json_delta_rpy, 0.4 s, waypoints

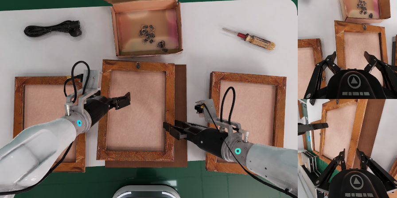R 417 -91 76, 22 55 -81, 13 -84 -53, 45. L 524 100 63, 37 -27 -89, -8 -96 25, 103. Camera 447 -6 856, 7 -1 -100, 0 -100 1

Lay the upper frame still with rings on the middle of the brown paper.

{"right": {"position": {"x": 1.3, "y": -2.9, "z": -19.7}, "rotation": {"roll": -2.5, "pitch": -0.3, "yaw": -0.9}, "grip": 0.56}, "left": {"position": {"x": -19.7, "y": -61.8, "z": -31.4}, "rotation": {"roll": -2.1, "pitch": 0.4, "yaw": -1.9}}}
